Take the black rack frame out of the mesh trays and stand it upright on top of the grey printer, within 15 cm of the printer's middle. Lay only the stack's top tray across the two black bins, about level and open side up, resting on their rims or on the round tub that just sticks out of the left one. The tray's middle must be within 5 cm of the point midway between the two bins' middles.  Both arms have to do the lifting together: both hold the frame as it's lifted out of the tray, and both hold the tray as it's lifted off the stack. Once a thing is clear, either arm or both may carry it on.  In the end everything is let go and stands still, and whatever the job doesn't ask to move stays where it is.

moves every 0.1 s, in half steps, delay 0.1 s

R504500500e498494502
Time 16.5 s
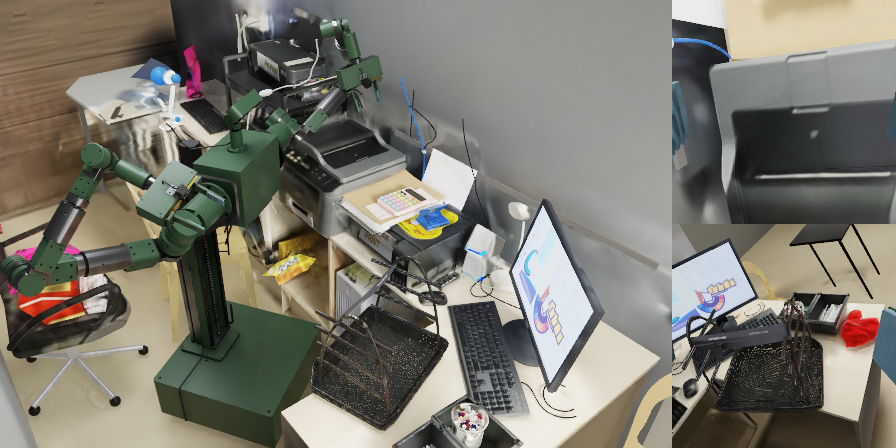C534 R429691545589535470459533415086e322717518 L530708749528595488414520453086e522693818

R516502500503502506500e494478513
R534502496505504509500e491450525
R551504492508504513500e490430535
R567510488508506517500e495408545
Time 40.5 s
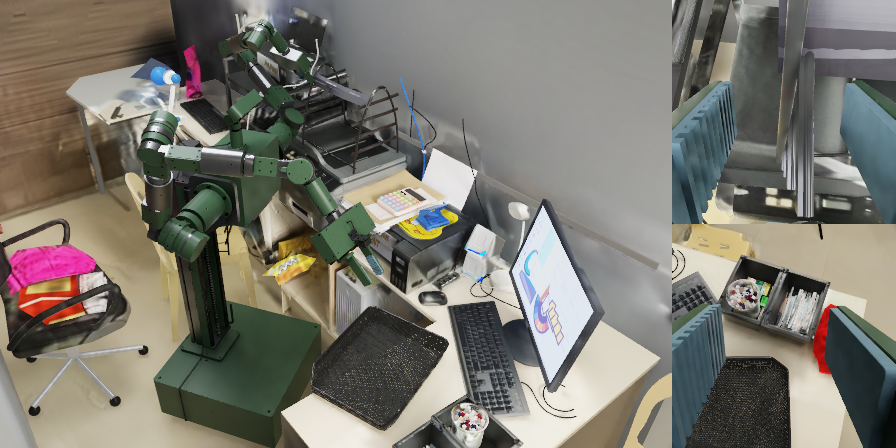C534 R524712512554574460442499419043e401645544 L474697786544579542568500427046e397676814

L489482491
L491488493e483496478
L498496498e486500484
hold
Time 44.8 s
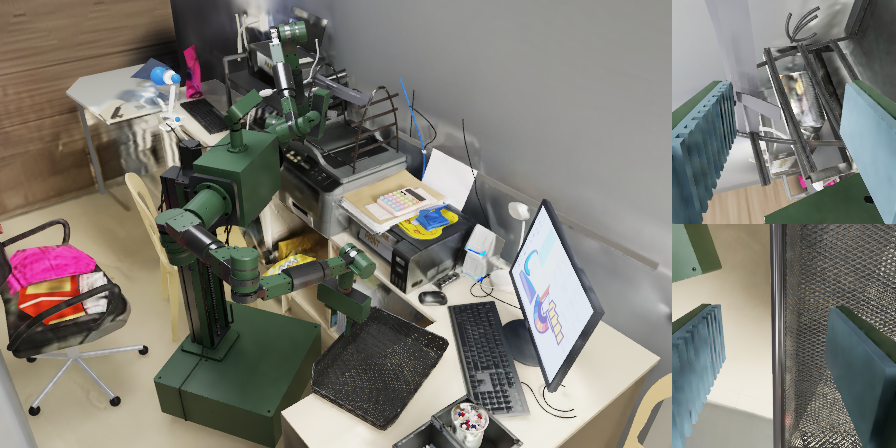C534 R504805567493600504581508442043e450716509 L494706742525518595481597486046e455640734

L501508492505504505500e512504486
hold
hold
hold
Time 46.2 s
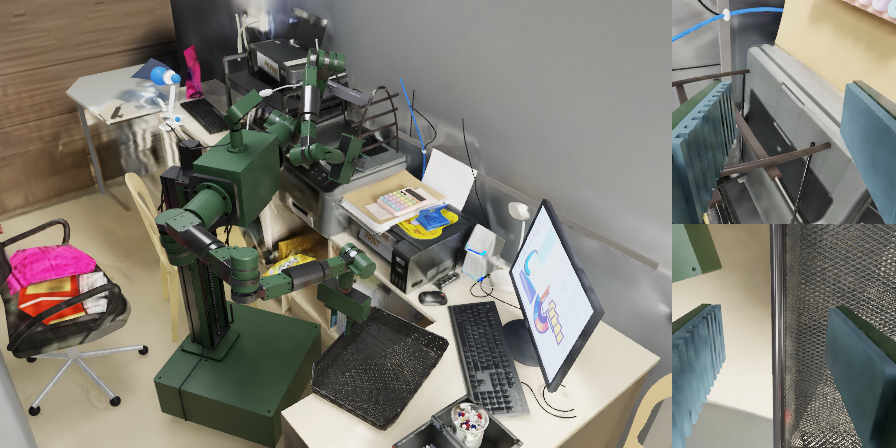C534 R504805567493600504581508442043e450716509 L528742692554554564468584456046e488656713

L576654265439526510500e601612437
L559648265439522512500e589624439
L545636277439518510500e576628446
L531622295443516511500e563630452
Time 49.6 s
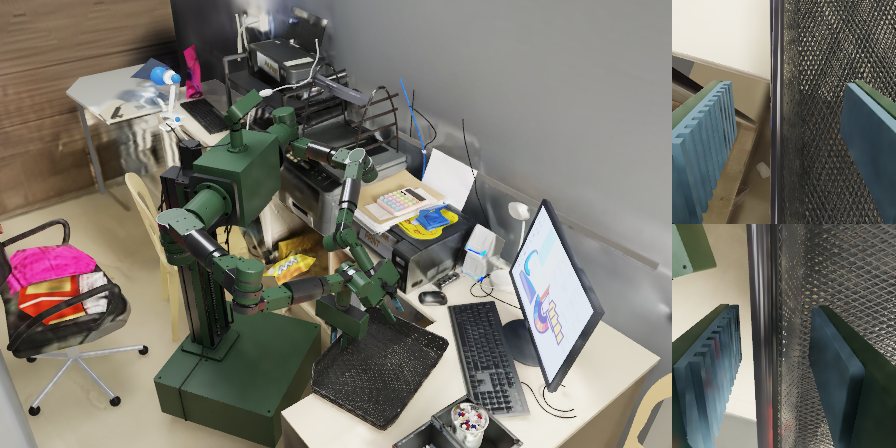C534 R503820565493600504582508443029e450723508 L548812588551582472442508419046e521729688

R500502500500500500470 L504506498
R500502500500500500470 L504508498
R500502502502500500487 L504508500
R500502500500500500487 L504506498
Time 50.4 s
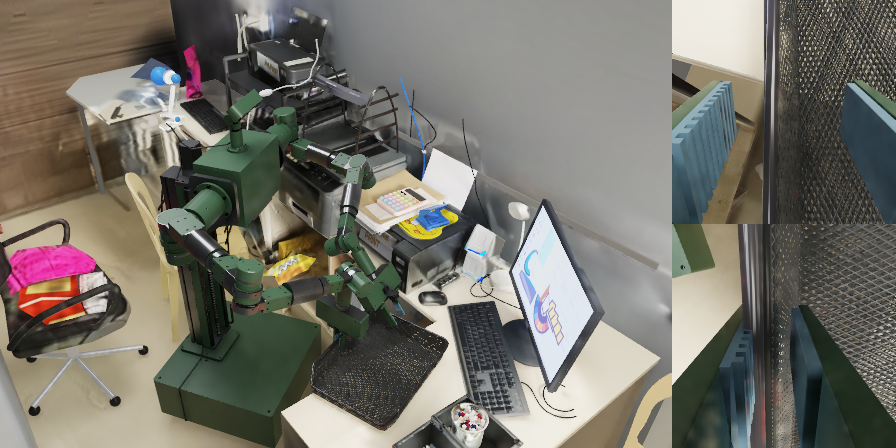C534 R503820565493600504582508443013e450723508 L549815587550582472442508419046e521735688

L504504500
L502504500
hold
L502504500502500500484
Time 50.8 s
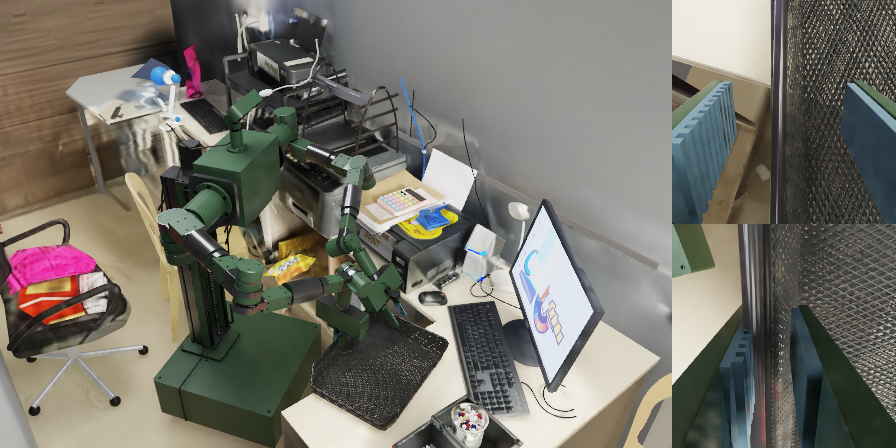C534 R503820565493600504582508443013e450723508 L551816587550582473443508418046e521736688

L502504500502500500484e498518500
L502504498e500520502
L502506498
L502504500
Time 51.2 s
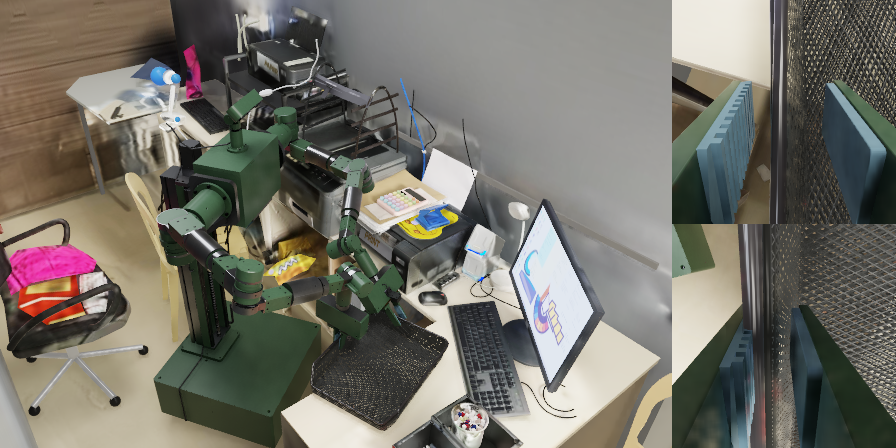C534 R503820565493600504582508443013e450723508 L551816587551582473443509419030e520738687

L502504500
L502502500500500500470
L502502500500500500470
L500502500500500500487
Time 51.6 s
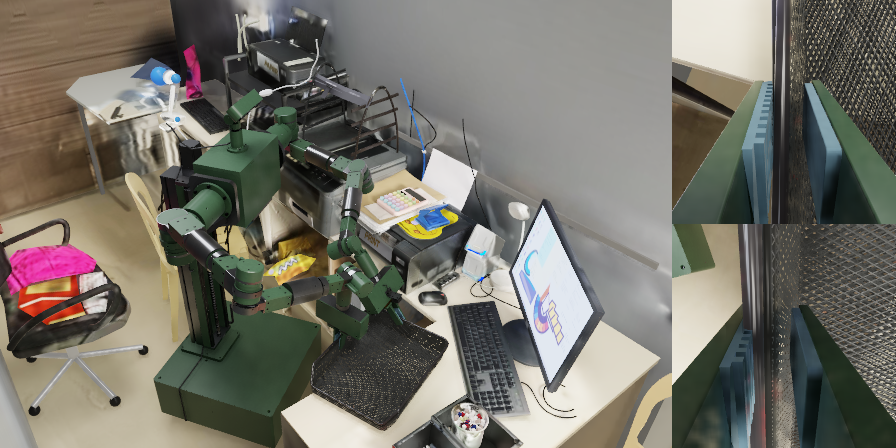C534 R503820565493600504582508443013e450723508 L552817587551582473443509418012e520739687

L500502500500500500489
L500502500500500500489
L500500500500500500489
R500494500498500498490 L500494500
R500488500498500496490 L500488500
R502480498495500493490 L500480500
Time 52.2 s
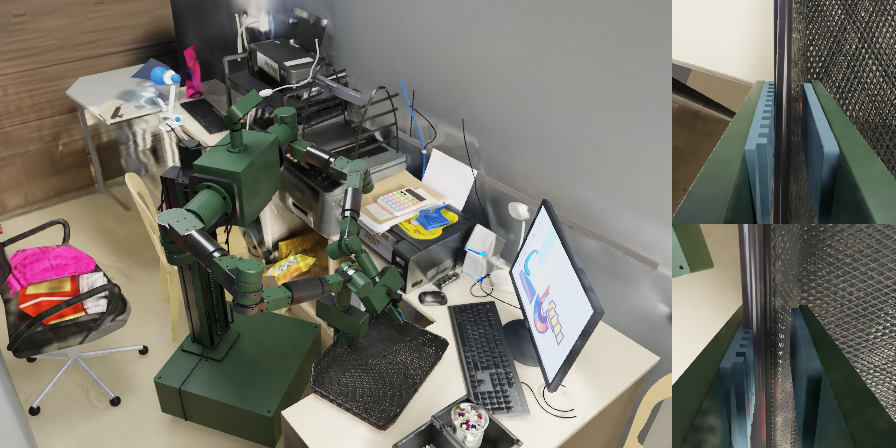C534 R503820565494600504582507443013e450722508 L552817587551582473443509418012e520739687

R502472498493500491490 L500474500
R502470500495500491489 L500470500
R504478500497500492490 L502478500
R504480498493500491491 L502480500
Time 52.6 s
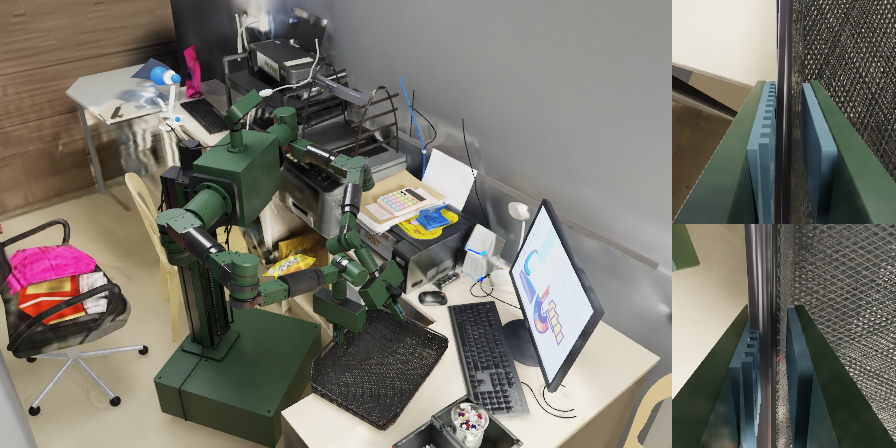C534 R503815565500600499582500443009e449718507 L551812587550582474443509418011e521736687

R504476498488500485491 L500478500
R506474497488500483492 L500476500
R506472497490500483494 L500476500e504498503
R506472497490500483495 L500476500e504498503
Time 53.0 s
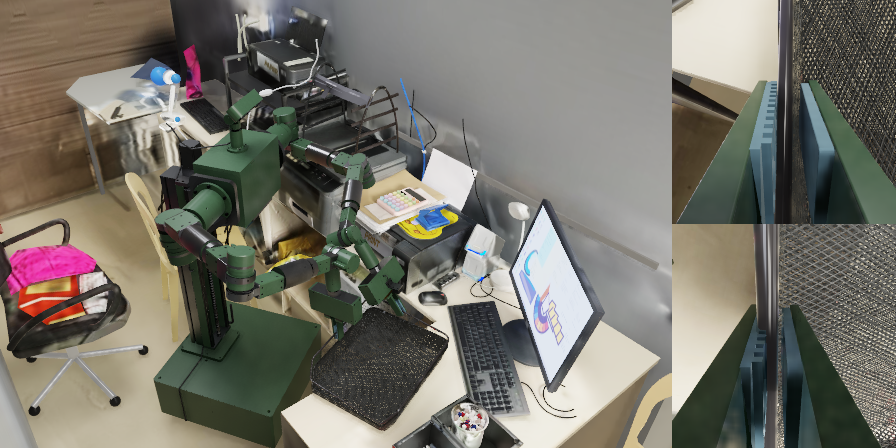C534 R504810564510599492581487443005e447713508 L551806586551582473443509418010e521733688

R506472497488498481495 L500476500
R506470497488498481495 L500474500
R506470497488500481495 L500474500
R506472497488500485495 L502474500
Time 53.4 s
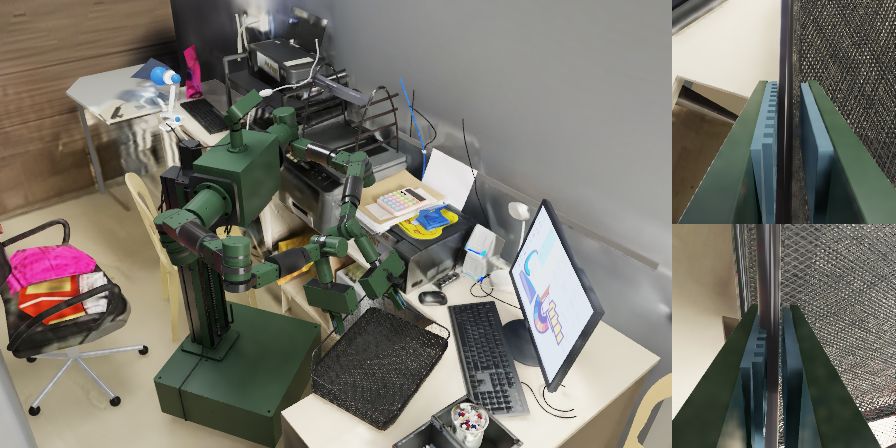C534 R504804564523596483578471444006e446707509 L551801586551582473443508418010e521731688

R506470499490498487495 L500474500
R506470499492498487494 L500476500
R504472498492498487493 L500476500
R504470500495498493493 L500474502
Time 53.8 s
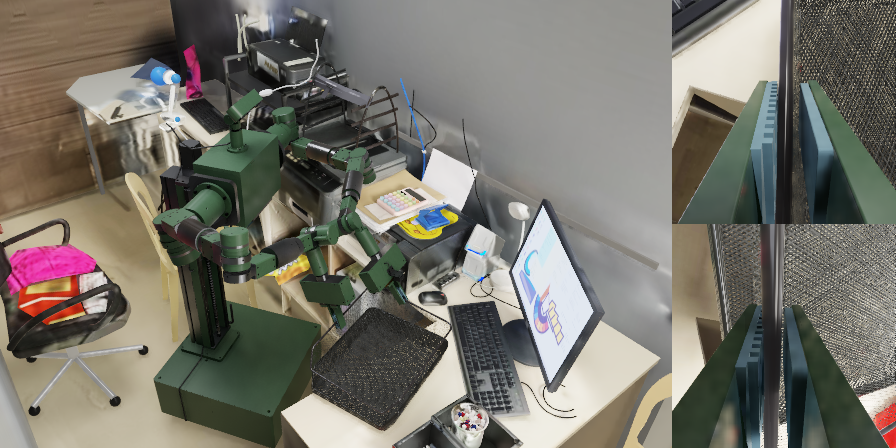C534 R505798563532592477574460446008e446702511 L552795586551581473443509418010e521728688

R502470500 L500472502
R502470500 L500472500
R502470500 L502472500
R502470500 L502474500
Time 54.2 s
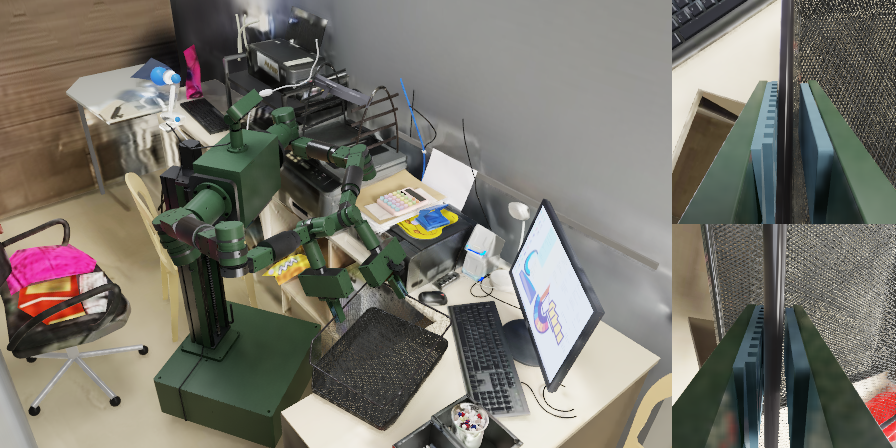C534 R505792564534591475574458447008e444699511 L552789586551582473443509418010e521725689

R502484500 L500486500
R502494502
hold
hold
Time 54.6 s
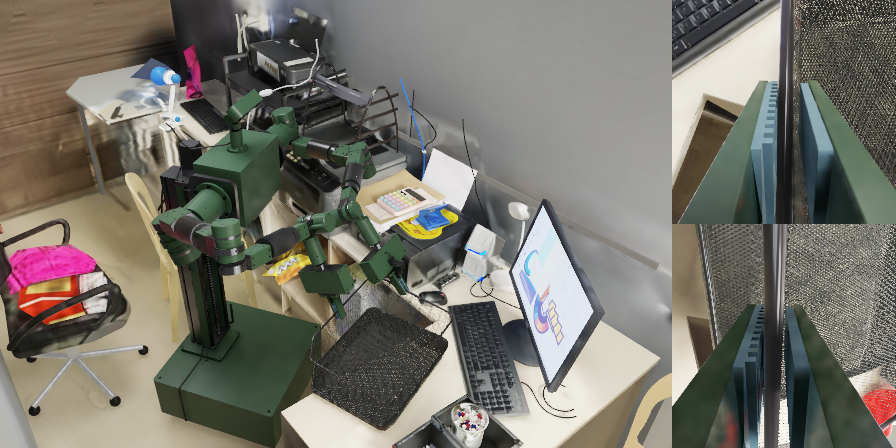C534 R505789563534591475574458447008e443697511 L552786586551582473443508418010e521723689

hold
L500498502500500500537
L500498500500500500537
L500496500498500500526
L500496500498500500506
L502486500
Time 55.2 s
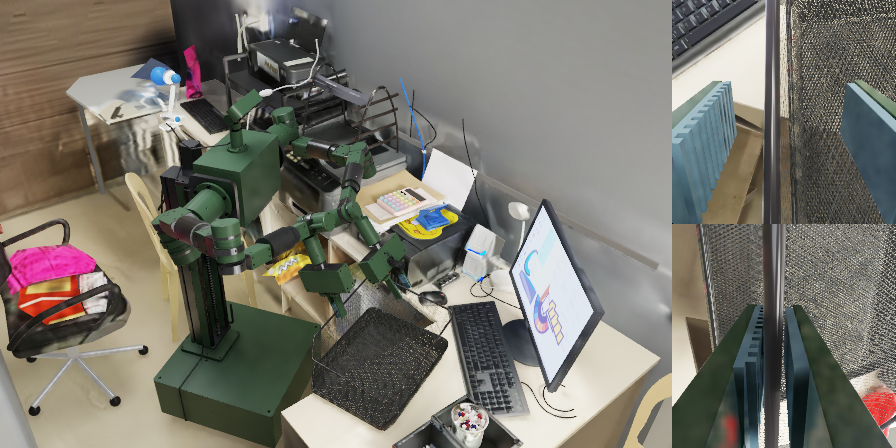C534 R506789564535591476575458448008e443697511 L551786586551582473442509419046e521723689

L502474500
L502470500
L502474502
L504476503
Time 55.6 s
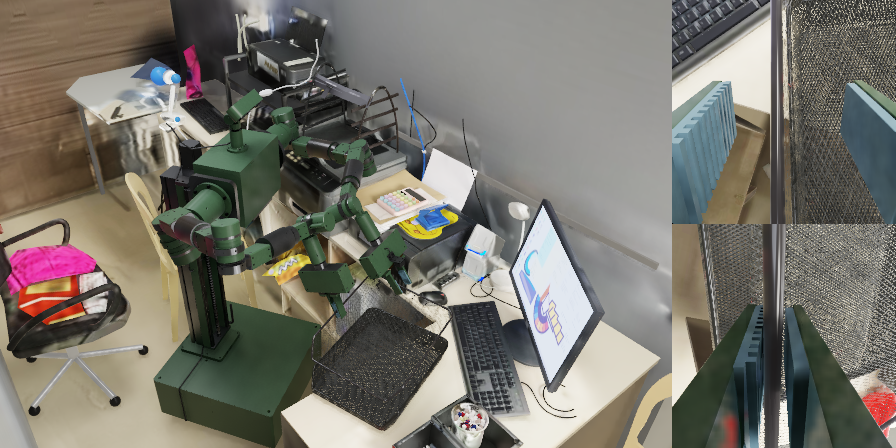C534 R505789564535591476575458449008e443697511 L551782586551582472442509419046e521721689

L509474505
L511474507
L509480505
L509478505
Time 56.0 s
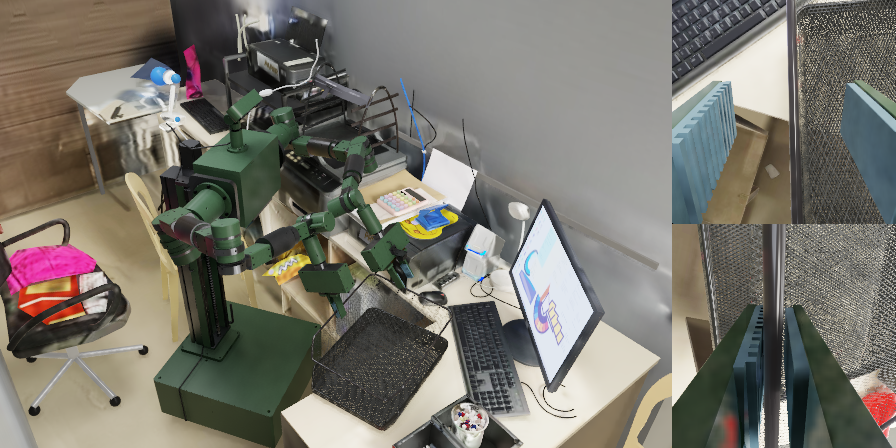C534 R505789564535591476575458449008e443697511 L553777588551582472442509419046e522718690

L509476505
L509474505
L509474505
L509482505
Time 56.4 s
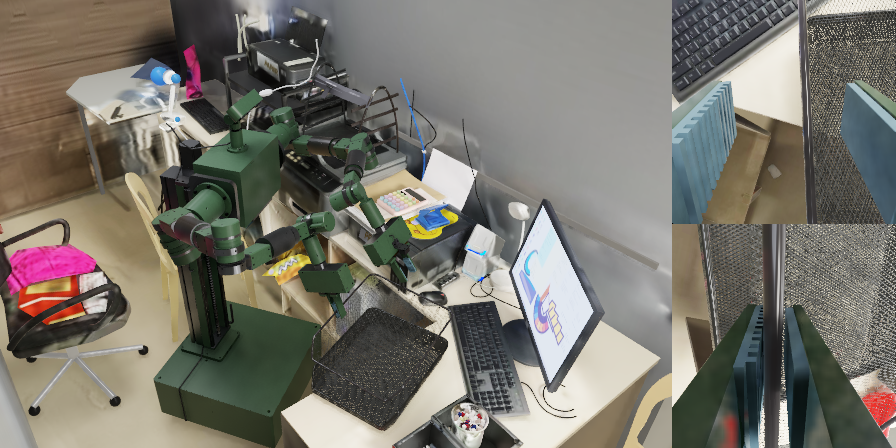C534 R505789564535591476575458449008e443697511 L555772589551582472442509419046e522716692

L502492502
Le496490499
Le496490499
hold
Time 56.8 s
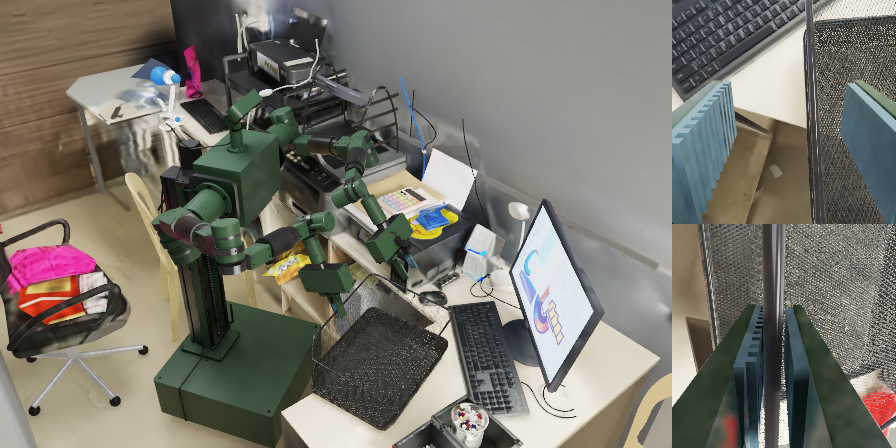C534 R505789564535591476575458449008e443697511 L556770589551582473442509419046e522714692

hold
hold
R508500497e504502501
R529498488500504500492e506506503
R554498477500508498492e513510504
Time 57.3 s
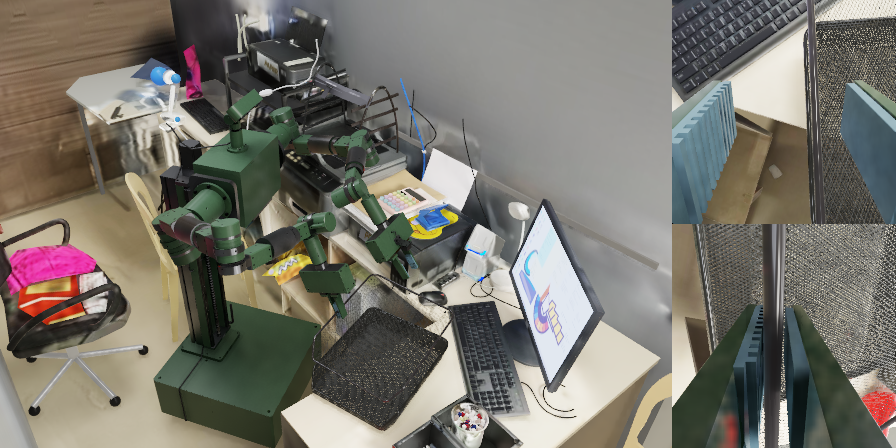C534 R507789563534591476574458448008e444698511 L556770589551582473442509419046e522714692

R576496466501510496492e515516504
R593494450501512496492e516520502
R603496435500514496492e521524503
R605498418500516496492e521526505
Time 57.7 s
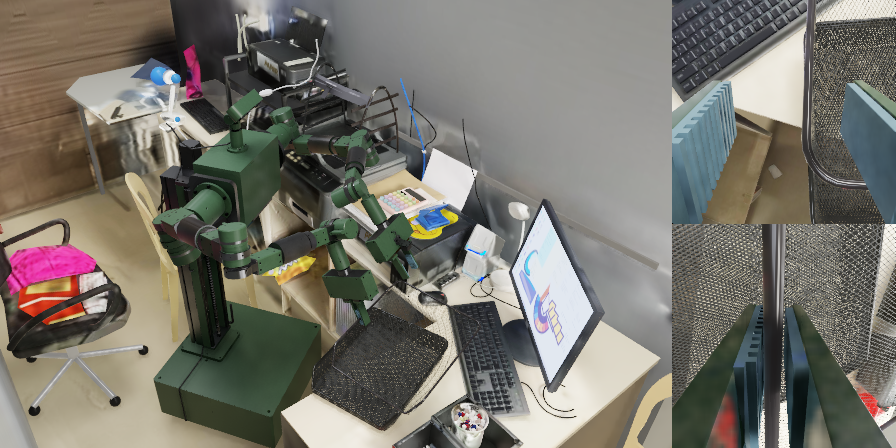C534 R525788553535590473568456442008e447701512 L556770589551582473442509419046e522714692

R601500405500516496492e521528505
R592504394498516496492e521530505
R580506385496518497492e521530507
R564508383496518499492e521528507
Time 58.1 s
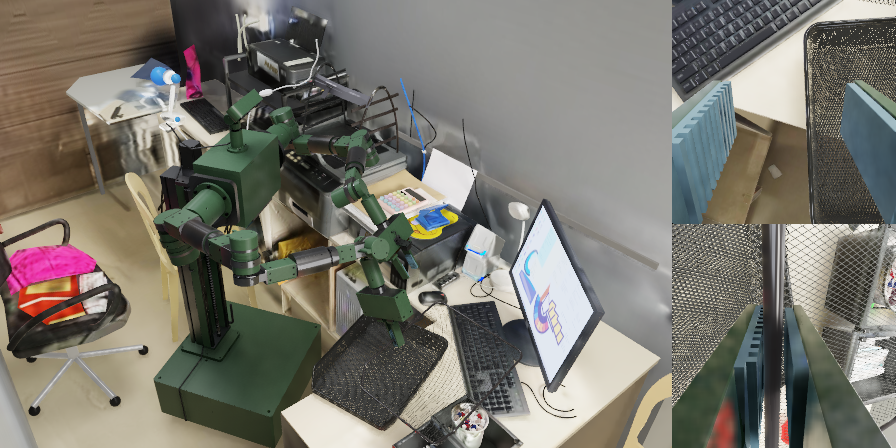C534 R546788531534588467559453435008e451707513 L556770589551582473442509419046e522714692

R548510387496516500493e519528506
R534514397496514500493e517526506
R524512414496512500493e513520506
R514510436498510502493e511516505
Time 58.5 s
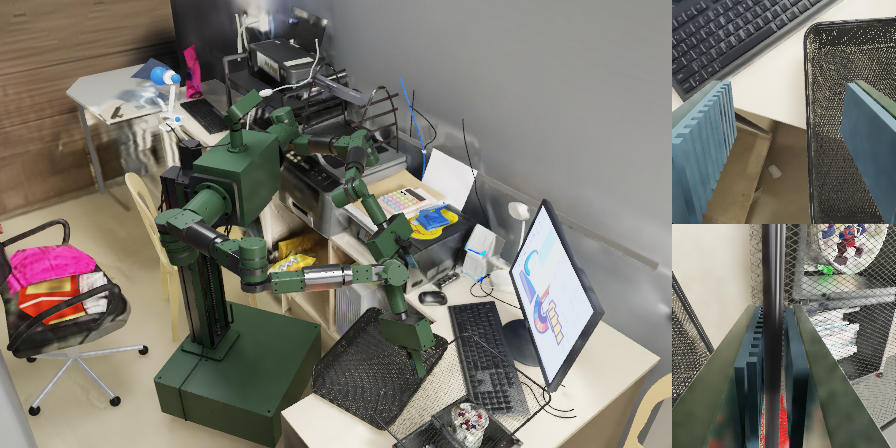C534 R556790508529587460551451430008e455713514 L556770589551582473442509419046e522714692

R506506465e506510503
R503502490e502502500
hold
hold
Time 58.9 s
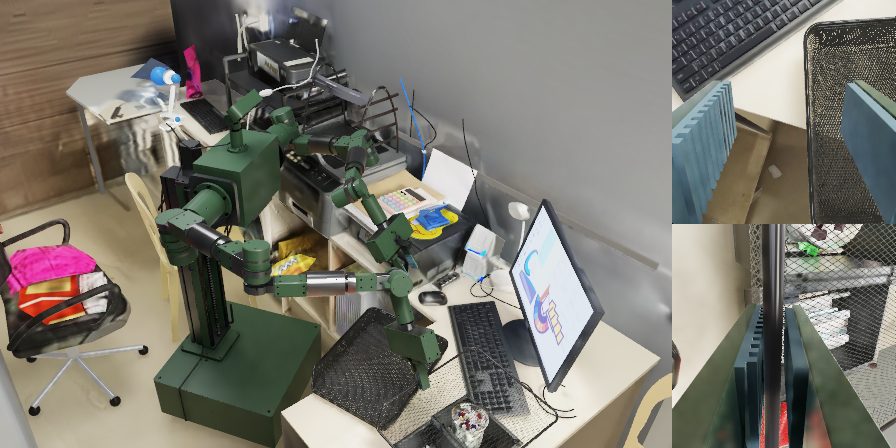C534 R557791501527587459549451428008e456714515 L556770589551582473442509419046e522714692

hold
hold
R498510500
R498518498
R500518498
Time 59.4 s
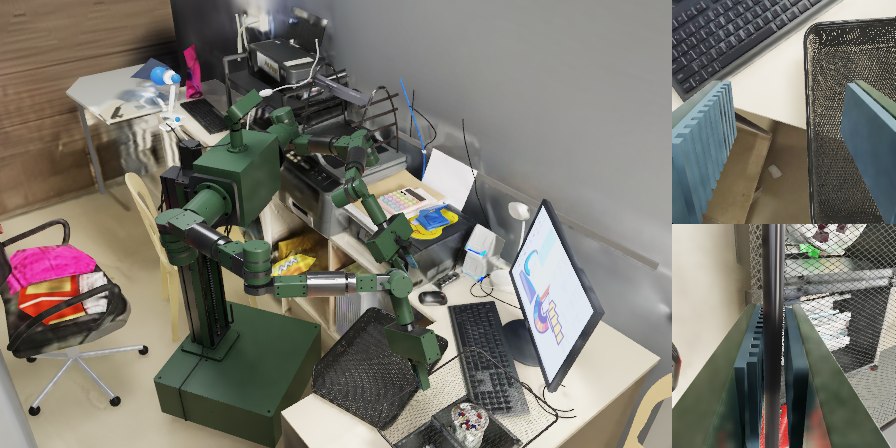C534 R557792501527587459550451429008e456715515 L556770589551582473442509419046e522714692

R500516498
R500512498
R500510498
R500510500
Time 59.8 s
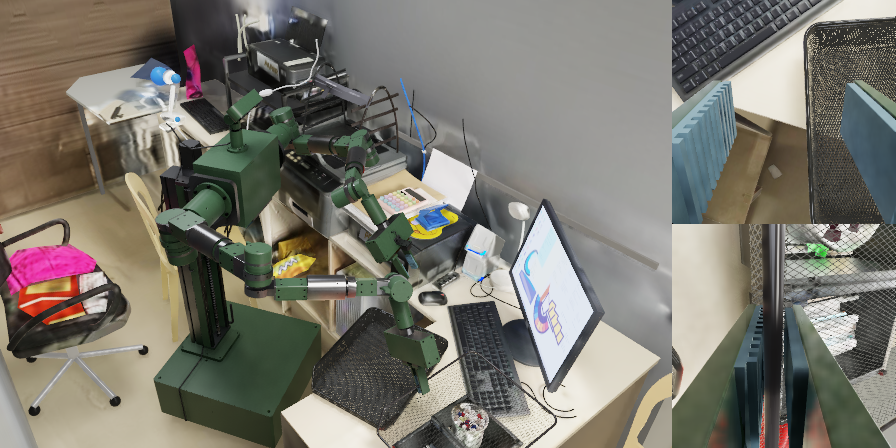C534 R557795501527587459550451429008e457716514 L556770589551582473442509419046e522714692

R498510500
R498510498
R500510498498498500493
R500508500
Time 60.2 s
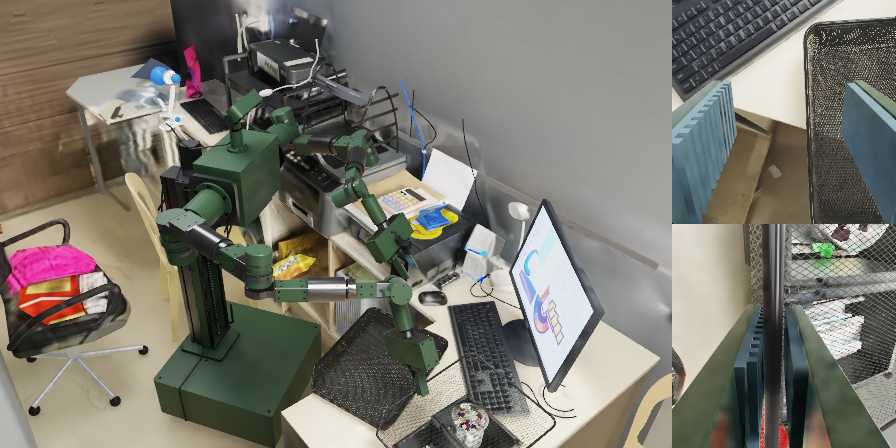C534 R557797501528587459550451429008e457717514 L556770589551582473442509419046e522714692

R500506500
R500508498
R500506498
R500506500
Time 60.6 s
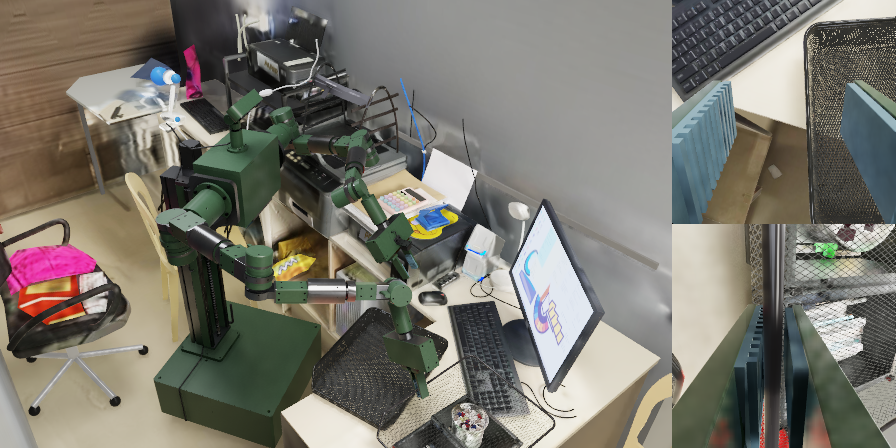C534 R557799501528587459551450430008e457718514 L556770589551582473442509419046e522714692

R500506500
R500506498
R500506498
R498506498
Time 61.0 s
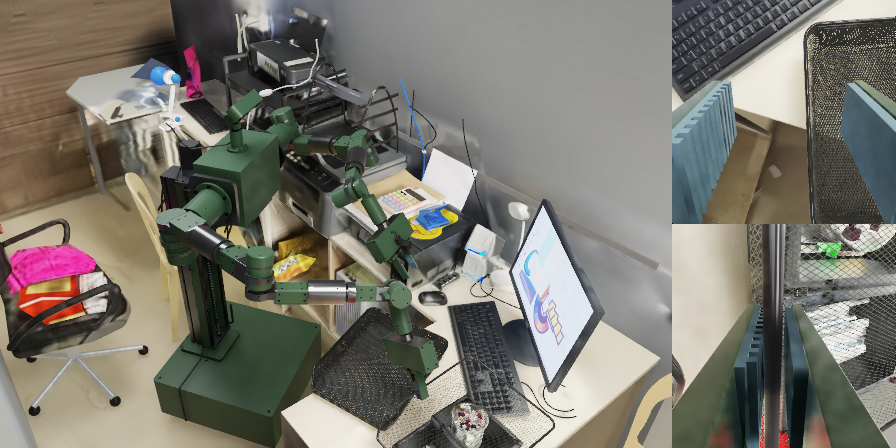C534 R557800501528587459551450430008e457719514 L556770589551582473442509419046e522714692

R498504500
R500504500
R500506498
R500506500
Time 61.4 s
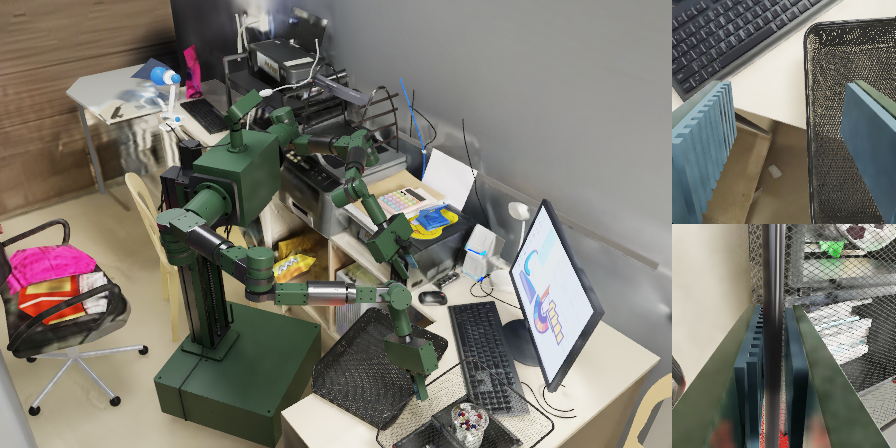C534 R557801500528587459551450430008e457719514 L556770589551582473442509419046e522714692

hold
hold
hold
hold
R500500500500500500525
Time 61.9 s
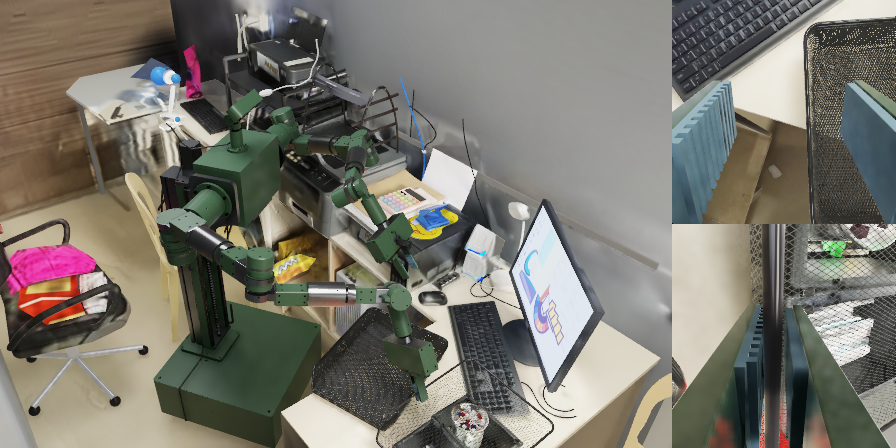C534 R557802500528587459551450430008e457719514 L556770589551582473442509419046e522714692

R500500500500500500525
R500500500500500500515
hold
hold
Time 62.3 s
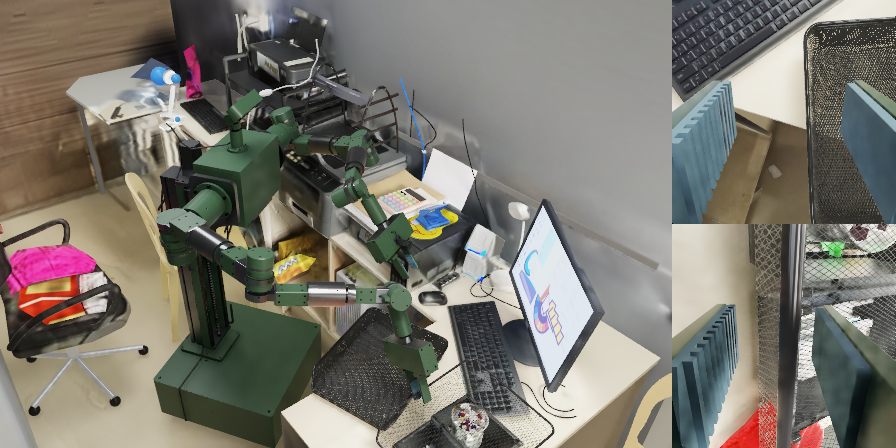C534 R557802500528587458550450430032e457719514 L556770589551582473442509419046e522714692

hold
R497490504
R493480509
R491476511
R491476511
R497486506
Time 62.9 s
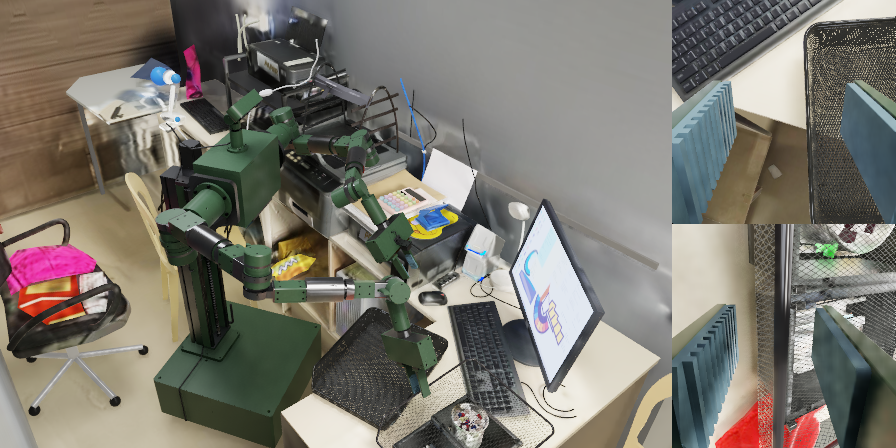C534 R556797502528586458550449430032e456717514 L556770589551582473442509419046e522714692

R497486504
R493480509
R491476511
R491474511
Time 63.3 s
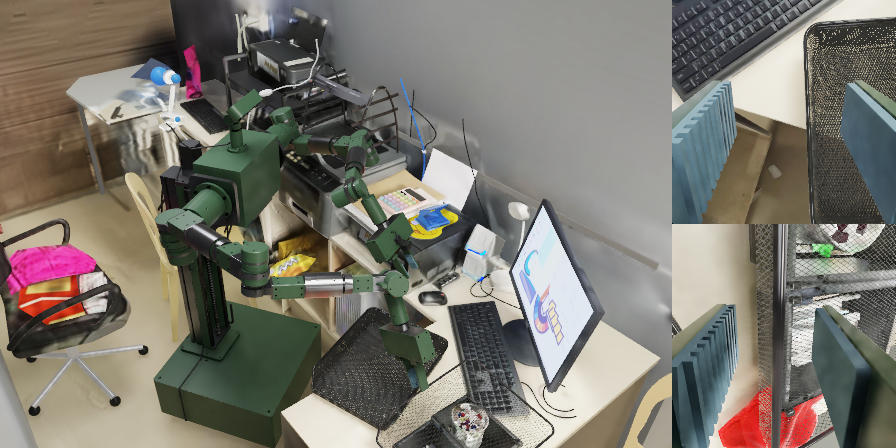C534 R555794504528586458550449430032e455715513 L556770589551582473442509419046e522714692

R495486507
R497486506
R493478511
R497486506
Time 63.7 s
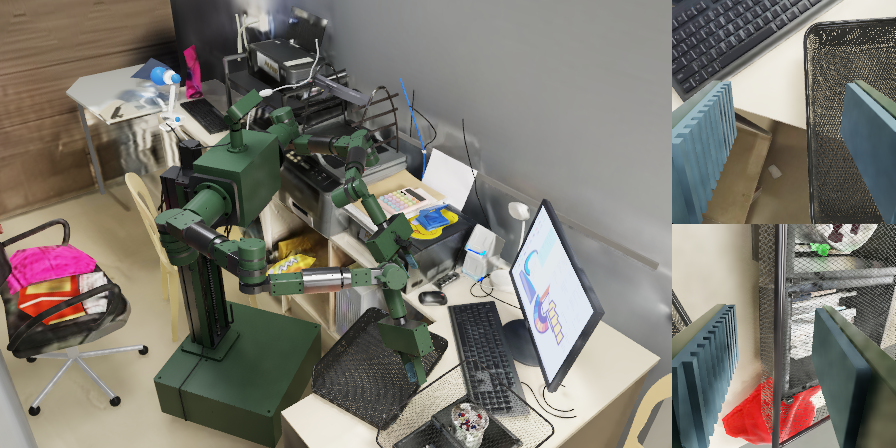C534 R553790506528586458550449430032e454712513 L556770589551582473442509419046e522714692

hold
hold
hold
hold
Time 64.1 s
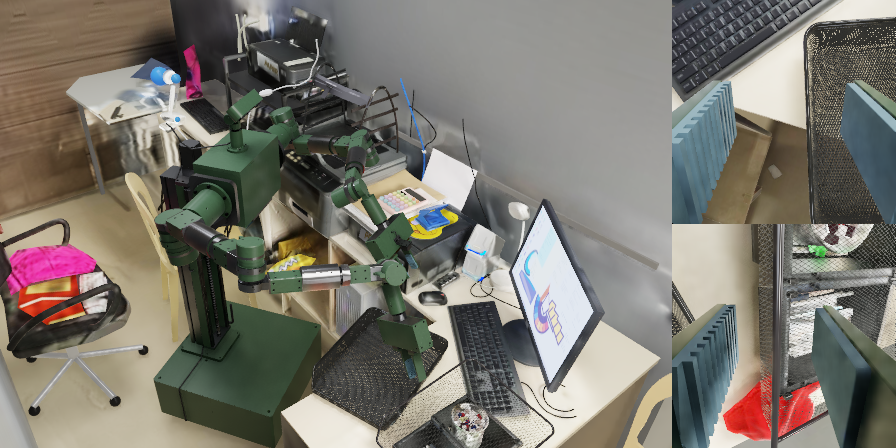C534 R553788506529586458550449430032e453711513 L556770589551582473442509419046e522714692

hold
hold
hold
hold
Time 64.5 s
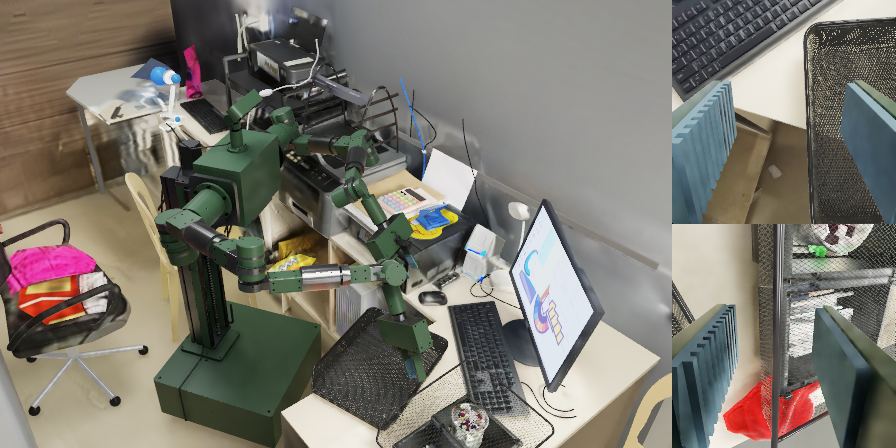C534 R553788506529586458550449430032e453711513 L556770589551582473442509419046e522714692

hold
hold
hold
hold
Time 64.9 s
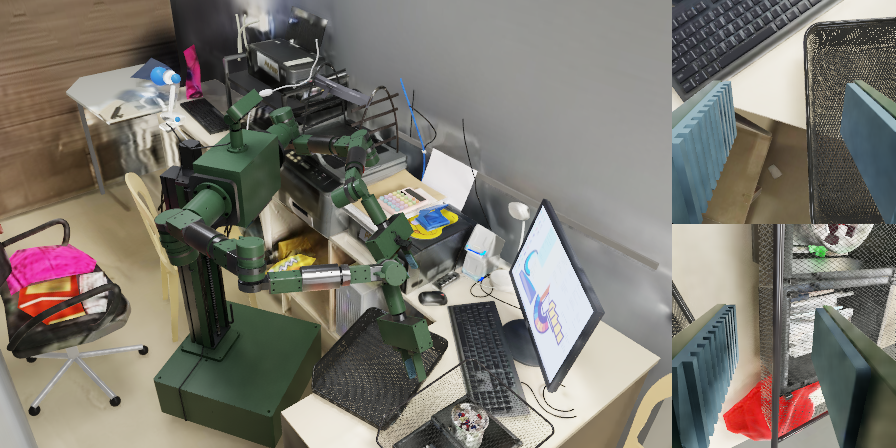C534 R553788506529586458550449430032e453711513 L556770589551582473442509419046e522714692

hold
hold
hold
hold
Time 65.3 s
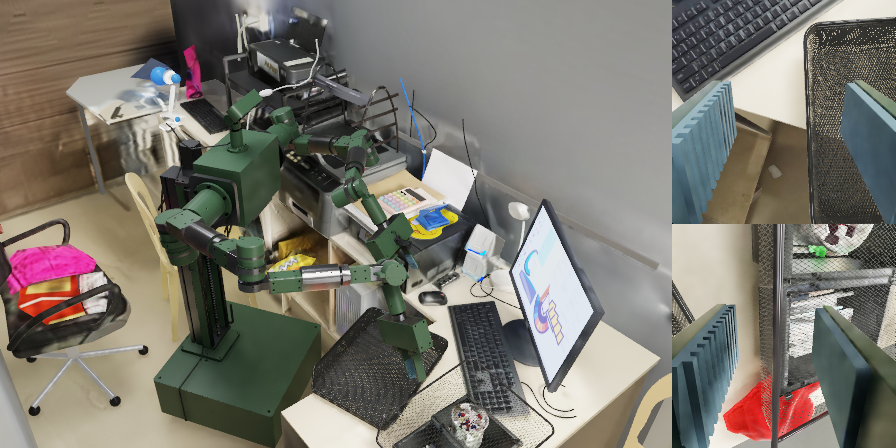C534 R553788506529586458550449430032e453711513 L556770589551582473442509419046e522714692

done
